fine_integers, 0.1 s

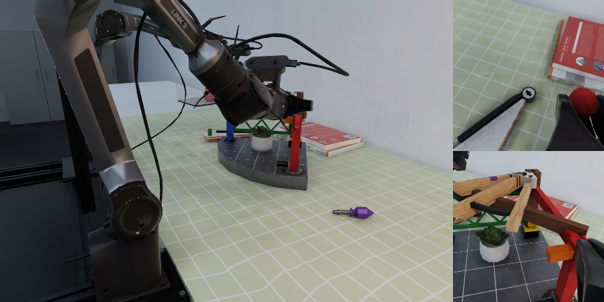R 358 -155 207, 79 57 -21, 60 -80 6, 0. L 463 171 198, 77 29 -56, 34 -94 -1, 20. Camera -46 -676 337, 42 84 -34, 89 -45 0
35806,-15533,20655,-20780,-7505,-17087,0,46281,17143,19759,-25996,-4528,-13693,2014

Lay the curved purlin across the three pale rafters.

35799,-15539,20643,-20786,-7492,-17109,0,46010,16812,19370,-26008,-4981,-13519,1634
